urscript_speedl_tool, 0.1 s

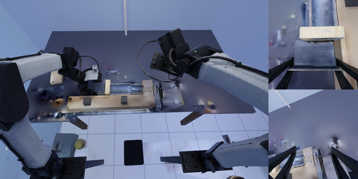R 149 435 371, 1 77 63, 96 17 -22, 91. L -191 576 339, 53 84 5, 4 3 -100, 97. Camera 612, 2 87 49, 100 -2 0

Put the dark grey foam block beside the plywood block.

speedl(in_tool([0.000, 0.000, 0.000, 0.00, 0.00, 0.00]), a=5) # right
rq_move(17) # right
speedl(in_tool([0.004, 0.002, -0.012, -0.10, 0.03, -0.05]), a=5) # left
rq_move(2) # left
